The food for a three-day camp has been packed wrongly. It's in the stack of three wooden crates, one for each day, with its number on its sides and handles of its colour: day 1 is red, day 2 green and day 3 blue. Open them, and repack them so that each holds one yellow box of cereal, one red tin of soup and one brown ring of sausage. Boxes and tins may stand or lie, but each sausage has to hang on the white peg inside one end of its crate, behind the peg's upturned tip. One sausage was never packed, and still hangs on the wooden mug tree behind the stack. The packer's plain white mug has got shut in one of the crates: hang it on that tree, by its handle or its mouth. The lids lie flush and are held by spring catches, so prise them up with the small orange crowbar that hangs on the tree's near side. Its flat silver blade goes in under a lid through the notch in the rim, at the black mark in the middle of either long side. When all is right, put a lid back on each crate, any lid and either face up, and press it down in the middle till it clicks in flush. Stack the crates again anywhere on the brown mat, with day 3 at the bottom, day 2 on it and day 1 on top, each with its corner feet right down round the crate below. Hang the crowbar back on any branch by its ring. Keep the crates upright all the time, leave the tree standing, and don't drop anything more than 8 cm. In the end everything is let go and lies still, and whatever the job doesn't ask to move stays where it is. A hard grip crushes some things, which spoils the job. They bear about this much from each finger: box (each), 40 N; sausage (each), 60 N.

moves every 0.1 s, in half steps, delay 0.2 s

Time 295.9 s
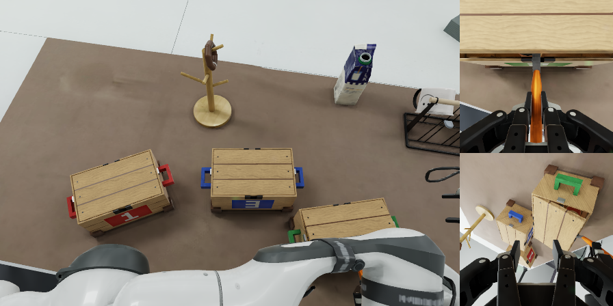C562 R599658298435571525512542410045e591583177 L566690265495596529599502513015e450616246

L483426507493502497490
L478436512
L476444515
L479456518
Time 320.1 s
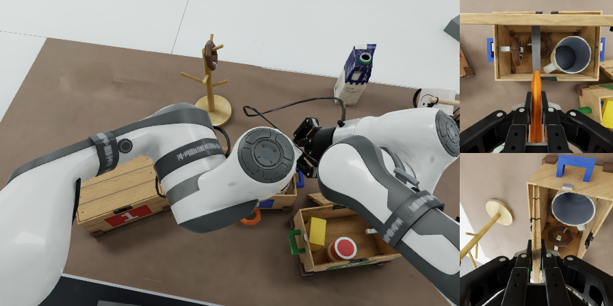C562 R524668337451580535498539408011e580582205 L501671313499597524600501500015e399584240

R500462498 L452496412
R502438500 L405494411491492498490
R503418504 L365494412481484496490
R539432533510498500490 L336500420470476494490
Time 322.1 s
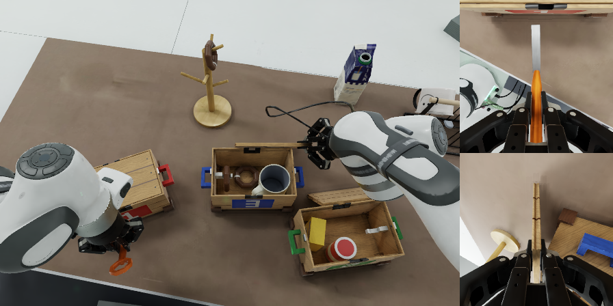C562 R539693354449577538499543410011e579588228 L432685284503599484593503535015e357594202

R501518506507500497490 L515494515499502494490
R501516506507500497490 L515494513
R501516506507500497490 L512494510
R501516506507500497490 L511494506
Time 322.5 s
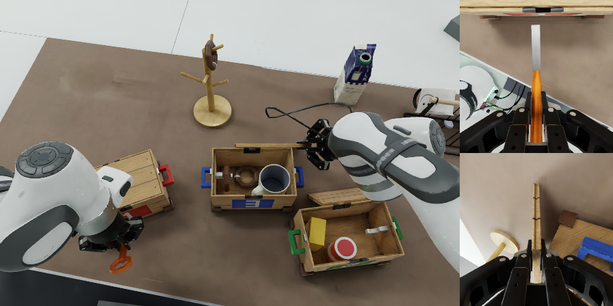C562 R539694355449577538499544410011e579588229 L432685285504599485594502535015e357594202

R501514506507500497490 L509494502
R503514504506500497490 L506496499
R500508502
L497500496
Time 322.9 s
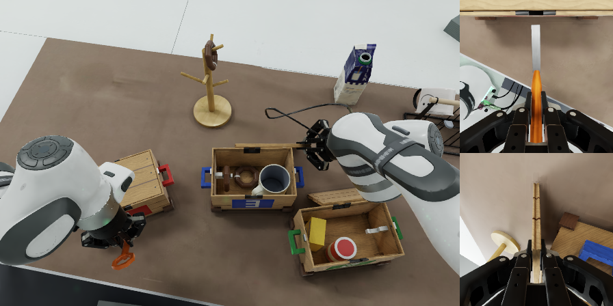C562 R539696355449576540499546411011e579588229 L433684286505599484594501534015e359593203

L497500496
L495500497
L497500496
L497500496
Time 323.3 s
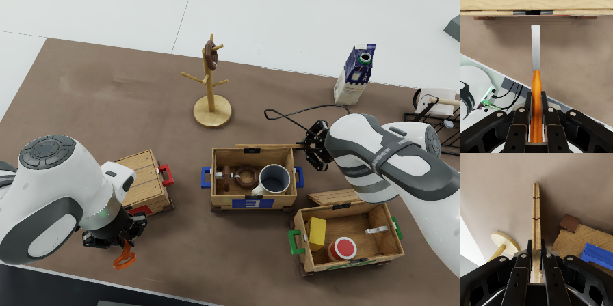C562 R539696355450576541500547412011e579589230 L434684286505599484594501534015e360593203

L497500496
L497500496
L497500496
L494500501504498499490
L491500508508498500490
L490500512508498500490
L491500514508498500490
L491500516506500499490
L491500518506500499490
L491500518506502499490
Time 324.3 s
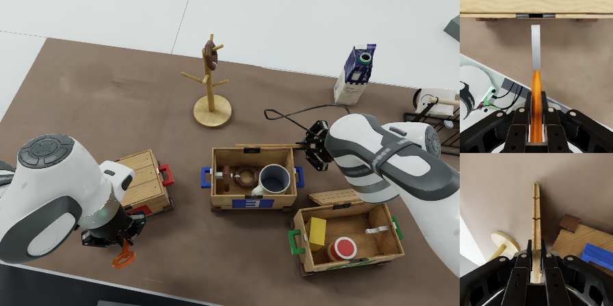C562 R539696355450576541500547412011e579589230 L433684287505599484593501535015e360593203

L492500520506502501490
L493500518506502501490
L493500518506502501490
L493500518506502501490
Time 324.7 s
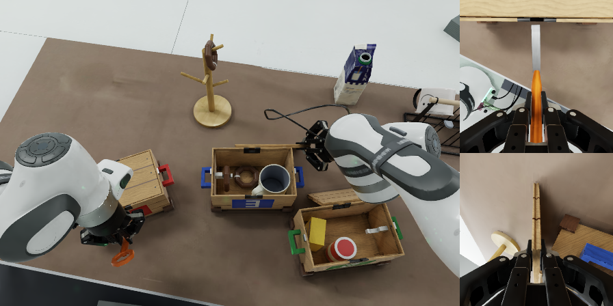C562 R539696355450576541500547412011e579589230 L433684288506599484593501536015e361593203

L493500518506502501490
L493500516506502501490
L493500516506502501490
L492500514
L492500510
L493502505
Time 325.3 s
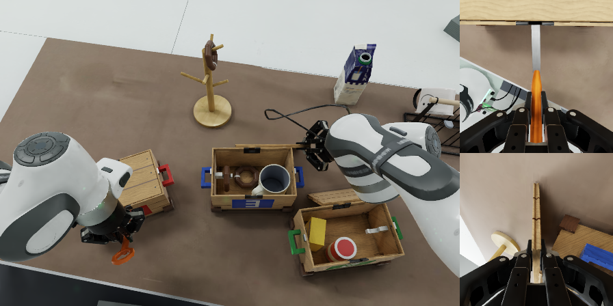C562 R539696355450576541499547412011e579589230 L433684289506599486593499536015e361593203

L496502503
L496502503
L496502503
hold
hold
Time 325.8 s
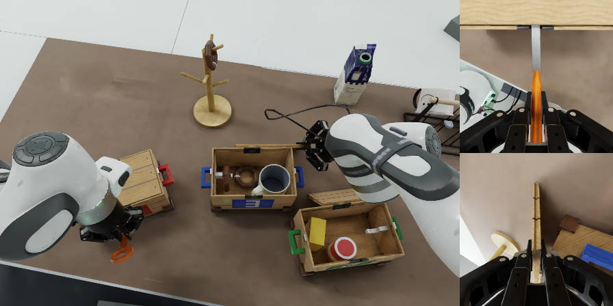C562 R539696355450576541499547412011e579589230 L432684290506599486594500535015e361593203

hold
hold
R500500498500500500523 L500504500
R500500498500500500523 L500508498
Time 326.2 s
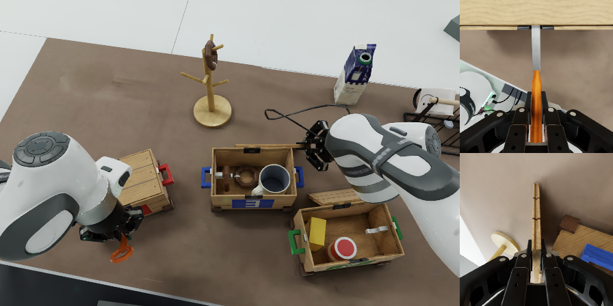C562 R539696355450576541499547412011e579589230 L432684290505599487594500535015e360593203

R500500498500500500523 L500512498
R500500498500500500511 L500516498
R509486492 L500518498
R517472484 L502516498
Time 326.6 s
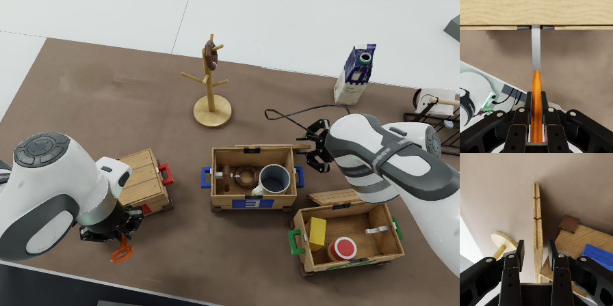C562 R539696355450576541499547412034e579589230 L432685290505599487594500535015e360593203

R533446469 L503512495
R542422455 L503508495
R488416447496492499500 L502508498500500502490
R432416446494488499500 L502512500507500505490
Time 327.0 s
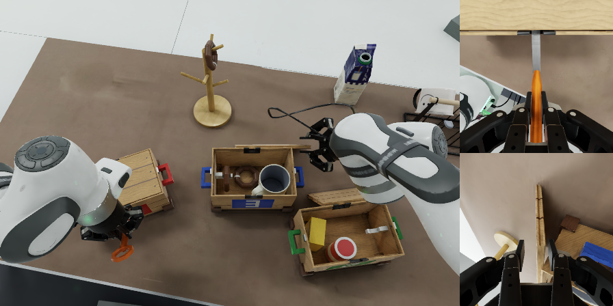C562 R541693355450576542499548412034e579587227 L431687291505599489594499535015e360593203

R376430451494484499500 L501514504511500506490
R343444459493484497500 L499514504514498508490
R330456466493482495500 L495512507511498506490
R330458476493482495500 L492508510509496504490
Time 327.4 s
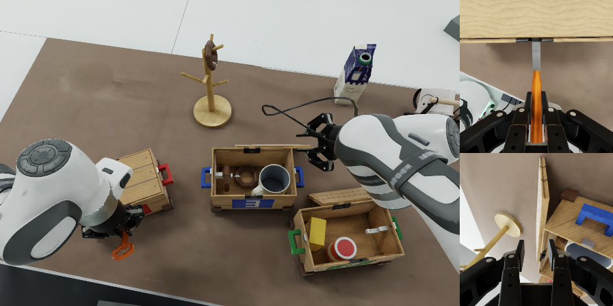C562 R532680348447575539504548412034e579584218 L431688293504600493594499534015e360593203

R333454488495484497500 L491506514507496503490
R336452495496484499500 L489504516505496503490
R333456500494484499500 L494508509511496506490
R329460503493484497500 L496512503516498507490
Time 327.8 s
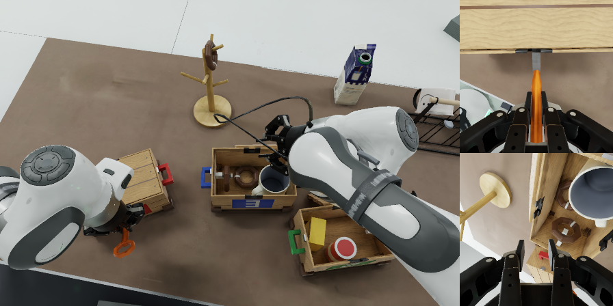C562 R509673342444576532513546412034e576584215 L430689296502600498594499534015e361593202

R328464505493484497500 L499518494525498511490
R324464508493482497500 L500520488531496512490
R327464509493482497500 L499524486535496513490
R329464511491484498500 L500526488539498513490
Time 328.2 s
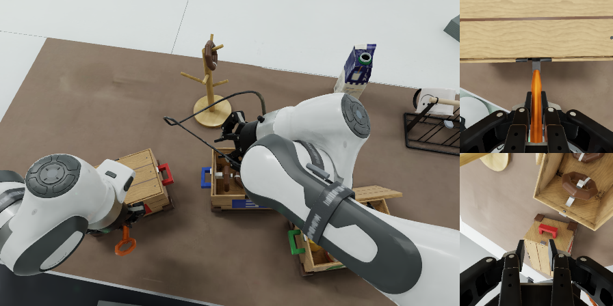C562 R482664337442577526522546414034e572586219 L429691298497600507594500534015e362593200

R361472517494488499500 L498526488537498511490
R390482521494492499500 L498528490534498510490
R436496527496496499500 L496522491524498506490
R467502527 L496516491513498504490
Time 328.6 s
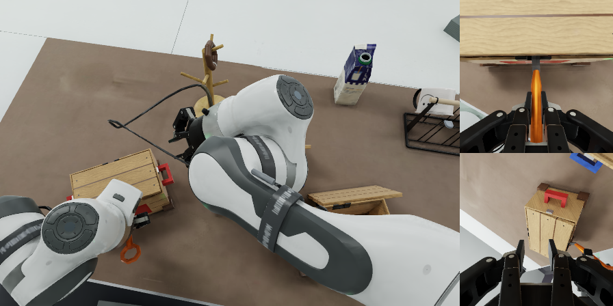C562 R458657334440577519530544415034e566589226 L430693298490596526594501534015e362598193

R487506527 L498494490500498498490
R494506522497504496500 L498472492489496496490
R496506519497504496500 L500454490485496495490
R496506519497504496500 L502436487482498493490
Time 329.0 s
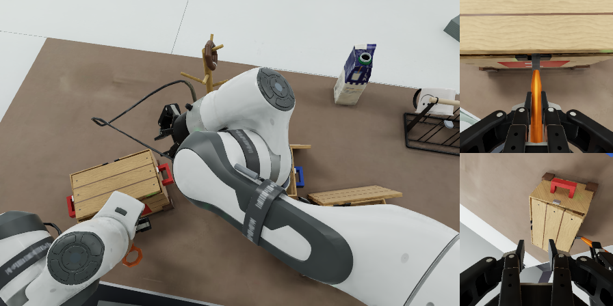C562 R453656335439577517532544416034e563592229 L429694298489594533594499533015e361600189

R495506517 L498422488480498494490
R494506513 L496414489480498494490
R498504509 L488418492485498495490
R501502504 L483422495487500494490
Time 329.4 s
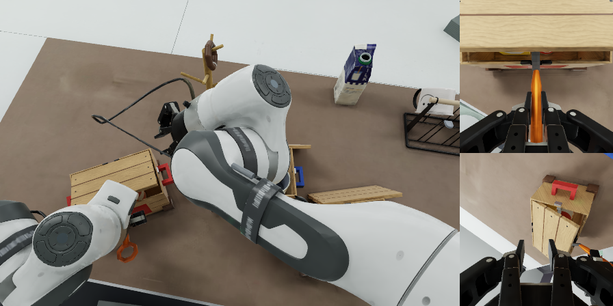C562 R452657336440578518531543415034e562592231 L428687299490595528594500534015e360601189

L478434502491500496490
R504496497 L473440509491500498490
R503498495 L472450514493500497490
R503498495 L473456518494500499490
